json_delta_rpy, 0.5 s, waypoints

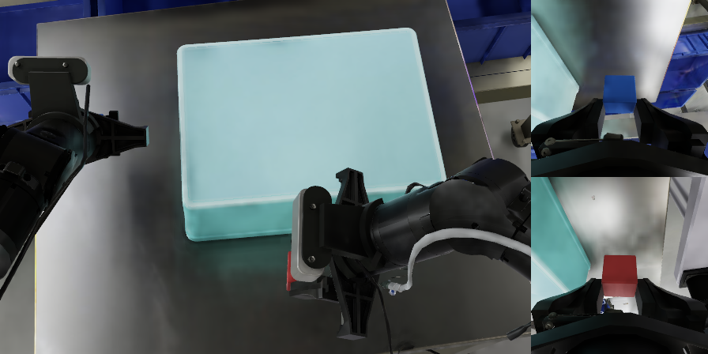R 216 -26 137, 7 55 -83, -98 18 4, 34. L 431 196 109, 60 -2 -80, 11 99 6, 33. Camera 66 29 763, 38 -5 -92, -14 -99 0

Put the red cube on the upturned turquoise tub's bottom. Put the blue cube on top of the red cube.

{"right": {"position": {"x": 121.9, "y": -27.9, "z": 63.4}, "rotation": {"roll": 1.6, "pitch": -4.7, "yaw": -27.3}, "grip": 0.24}, "left": {"position": {"x": -10.1, "y": -66.2, "z": 64.7}, "rotation": {"roll": -1.1, "pitch": -0.4, "yaw": -20.2}, "grip": 0.24}}
